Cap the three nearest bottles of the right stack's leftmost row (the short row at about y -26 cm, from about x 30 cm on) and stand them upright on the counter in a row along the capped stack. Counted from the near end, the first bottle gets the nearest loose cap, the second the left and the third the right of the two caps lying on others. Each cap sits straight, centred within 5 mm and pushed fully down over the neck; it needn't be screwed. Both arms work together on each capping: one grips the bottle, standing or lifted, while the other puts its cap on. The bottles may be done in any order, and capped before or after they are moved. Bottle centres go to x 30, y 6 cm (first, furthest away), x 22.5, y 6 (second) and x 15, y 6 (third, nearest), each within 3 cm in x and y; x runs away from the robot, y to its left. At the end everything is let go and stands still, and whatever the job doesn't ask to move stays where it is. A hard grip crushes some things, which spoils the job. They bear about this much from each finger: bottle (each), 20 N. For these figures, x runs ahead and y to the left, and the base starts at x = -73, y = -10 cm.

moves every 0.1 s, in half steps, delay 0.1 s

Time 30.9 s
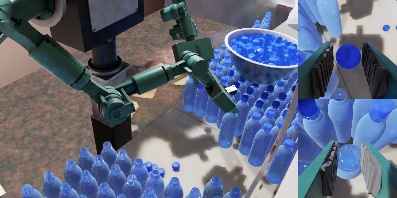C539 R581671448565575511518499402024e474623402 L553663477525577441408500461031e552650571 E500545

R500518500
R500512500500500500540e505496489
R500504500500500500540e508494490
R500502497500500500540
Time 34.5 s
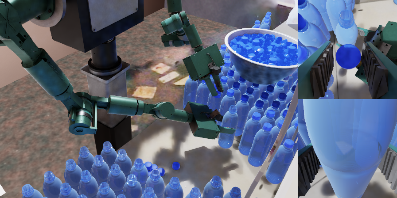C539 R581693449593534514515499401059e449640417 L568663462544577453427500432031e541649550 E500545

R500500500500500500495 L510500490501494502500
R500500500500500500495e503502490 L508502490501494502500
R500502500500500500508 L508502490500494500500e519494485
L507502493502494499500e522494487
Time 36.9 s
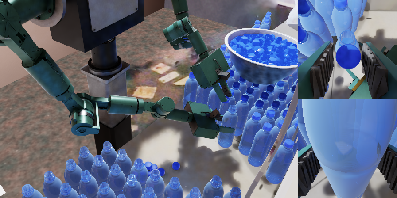C539 R581693450593534514515500401058e450640416 L574663455550577461439500421031e551644539 E500545

hold
hold
L507504495493498490490
L513506491485498481490
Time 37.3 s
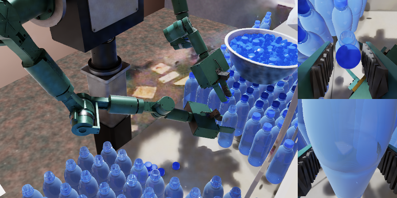C539 R581693450593534514515500401058e450640416 L574663454551576460439500421031e551644540 E500545

L514510492484500477490
L514510492484500477490
L514510492484500477490
L513508494484500477490
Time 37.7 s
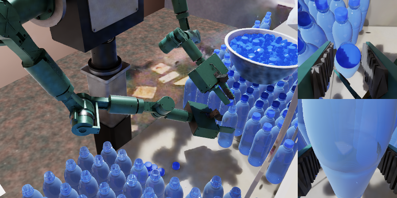C539 R581693450593534514515500401058e450640416 L577664452563562452440500420031e551646547 E500545

L513506494491500487490
L511504492
L511500492
L510500493
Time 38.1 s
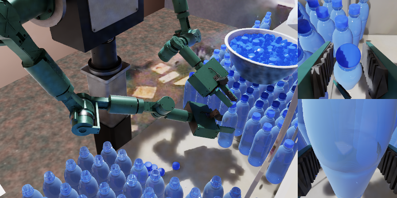C539 R581693450593534514515500401058e450640416 L579665451567554449439500420031e552647550 E500545

L505500494
L505502497507500510490
L503506498514500520490
L505504497516500523490
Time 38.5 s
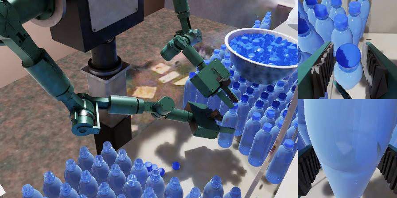C539 R581693450593534514515499401058e450640416 L580666450564559451439500420031e553646548 E500545

L505504497518500522490
L504502495515500521490
L502502496515500521490
L499504498509500513490
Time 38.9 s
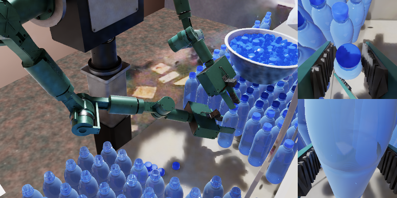C539 R581693450593534514515499401058e450640416 L581667449553574459439500421031e555643541 E500545

L500506500
L498508501e511498502
L498508501e512498504
L500508503
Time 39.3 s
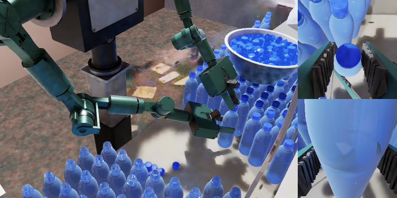C539 R581693450593534514515499401058e450640416 L581668449551577461439500421031e556642538 E500545

L498508501
L498508501
L497508502
L497508502
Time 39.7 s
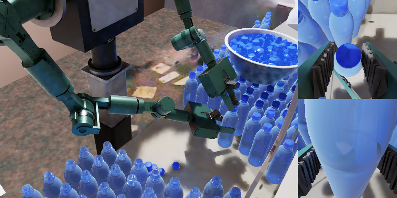C539 R581693450593534514515499401058e450640415 L581669449551577461439500421031e556642539 E500545

L498506501
hold
hold
hold
R500500500500500500518 L498502501500500500520
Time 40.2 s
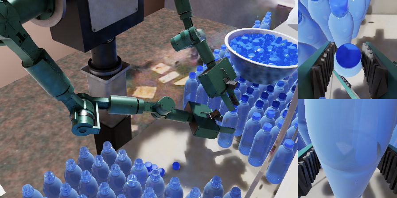C539 R581693450593534514515499401058e450640415 L581669449551576460439500421031e556642539 E500545

R500498500500500500518 L498502501500500500520
R490494497501500504510 L498494504501500502513
R481488491499502508500 L495484503
R486494490497502507500 L494486502
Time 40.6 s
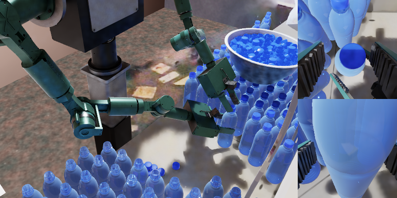C539 R580692450592536514515500401076e450641411 L580669450551577461439500420050e556642539 E500545

R485492493499502506500 L495486503
R481488491499504508500 L493484505
R485494493500502507500 L495488503
R484494494500502507500 L493488505
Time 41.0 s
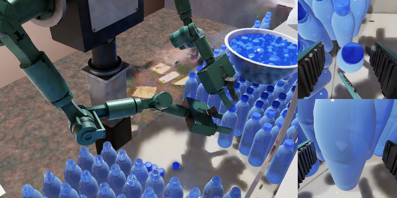C539 R577689448591541511512500401075e451642402 L579666451551577462440500420050e556642539 E500545

R479488491499504508500 L493486507
R484492494499502506500 L493490505e510496498
R484494494500502507495e506496474 L493488505e509496496
R480490492500502510495e508496470 L490484507
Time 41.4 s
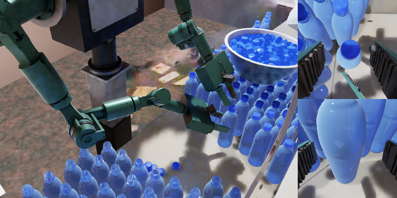C539 R573687447589545509510500401074e450642398 L577663452550577461439500421050e556642538 E500545

R487492495 L493490505
R484496494499502506495 L493490505
R479490491499504508495 L490486507
R484492494500502507495 L493490505
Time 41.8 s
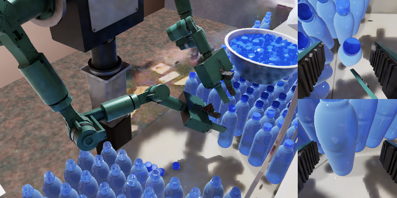C539 R570685445587550507508500400069e451641394 L576661454550578462440500420050e556641537 E500545

R482496495500502507495 L492490506
R478490493499502508495 L490486510
R485494496499502506495 L492490506e510496498
R494500499500500503495 Le513496498
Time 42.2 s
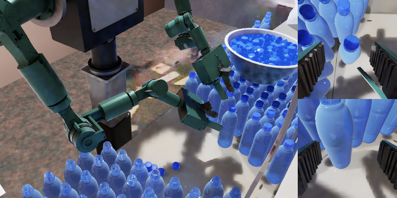C539 R567682443584554505506500400063e451641393 L574659455550577462439500420050e556641536 E500545

R497502502500498503495e507496493
R496504501
R497504500
R498502501
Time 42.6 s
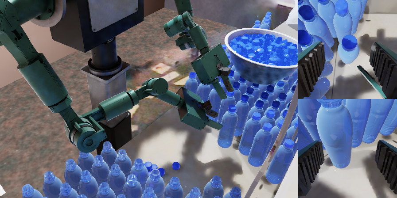C539 R567682443584554505507499400058e452641392 L574658455550577461439500421050e557641536 E500545

hold
R500498493e503498490
R506488467503502500500e512490462
R511476432504506502500e527474427
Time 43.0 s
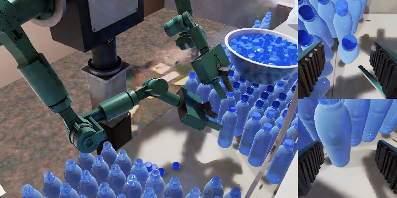C539 R566682442583555505507500400058e453640389 L574658455550577461439500421050e557641536 E500545

R512462402501508504500e539454395
R506452376500510507500e541432371
R492446356501512512500e537412357
R479442341500514514500e524394354
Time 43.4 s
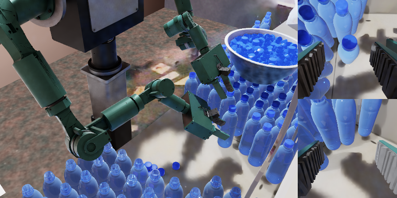C539 R567674420581559501500503400058e459629367 L574658455550577461439500421050e557641536 E500545

R462440334498518518500e511380358
R446440335497520520500e495376374
R436444349498522518500e481382393
R434452371497522517500e475398415
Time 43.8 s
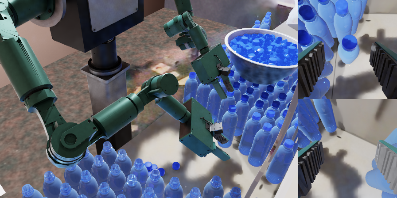C539 R558661388572569491486502401058e461606341 L574658455550577461439500421050e557641536 E500545

R444464403498518514500e476422441
R464478442499510508500e481454467
R484492477e491482487
R495500493
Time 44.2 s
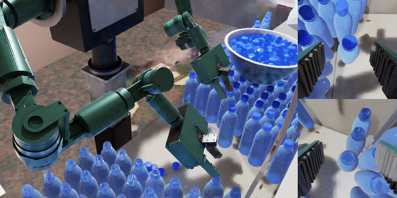C539 R549655371565574483475499403058e457592329 L574658455550577461439500421050e557641536 E500545

hold
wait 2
L494504492499502498500e499500498
L477512470499510498500e497500495
L452522446498522497500e495498489
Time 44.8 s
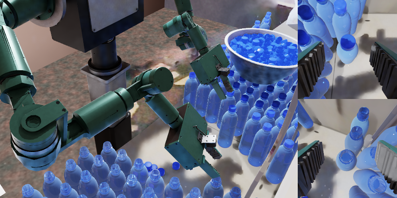C539 R548655370565574483475499403058e456591329 L573659454550577460438500422050e556640535 E500545

L426534425499532496500e492496486
L402548412499540496500e488494479
L384558408498544497500e487492478
L370568413499548498500e486492476
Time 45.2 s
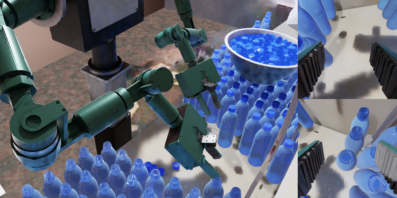C539 R548655370565574483475499403058e456591329 L556667438541575448421501439050e555639532 E500545

L360576422499550498500e484490474
L359582438499548498500e483490475
L365584453500546500500e483490475
L377582467501544502500e484490477
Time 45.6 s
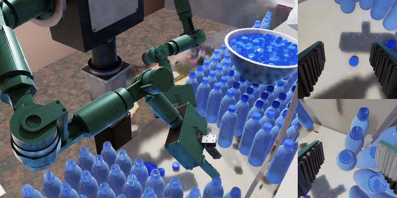C539 R548655370565574483475499403058e456591329 L527683422521574436404502471050e551637527 E500545

L393576480501538502500e483492480
L412566489501532502500e485492481
L432554494501526502500e487494485
L452540497498518501500e490496490
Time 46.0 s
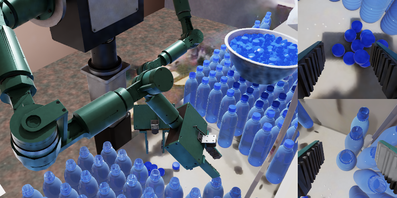C539 R548655370565574483475499403058e456591329 L506699418502575434400500496050e548635523 E500545

L473522500498510501500e494498495
L490508500e498500497
hold
hold
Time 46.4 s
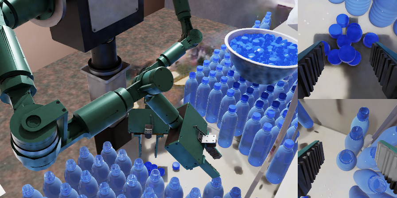C539 R548655370565574483475499403058e456591329 L501703418498574433400500503050e547635522 E500545

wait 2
R504508502500500500495
R508518504500500500495
R510522503502500499494
R508524501500500500494
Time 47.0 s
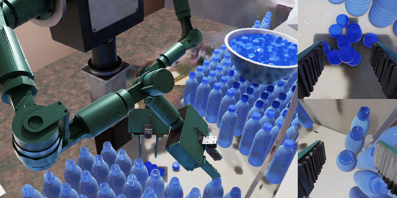C539 R549656370565574483475499403053e456592329 L501703418498574433400500503050e547635522 E500545

R506524501500500500494
R505524504500500500494
R506524501500500500494 L501508494
R506524501 L502514489e497492485
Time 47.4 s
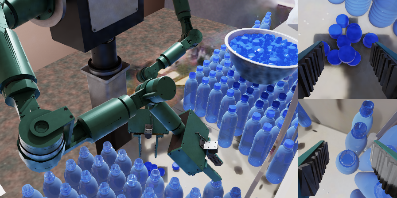C539 R550661370565574483475499403046e457595331 L501703418498574433400500503050e547635522 E500545

R503526500 L499516488e495492486
R503526500 L500516490
R503524500 L498520494
R502524499 L500520493
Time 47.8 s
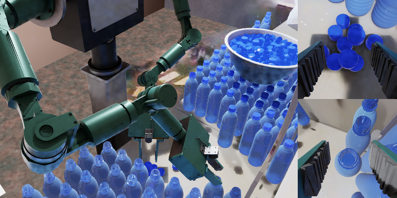C539 R551666370565574483475499403044e456598332 L501706415498574433400500503050e546633520 E500545

R500520500 L499516498500500500495
R498518501 L498514501500500500495
R501516502500500500495 L500514500500500500494
R500516500500500500495 L500512500
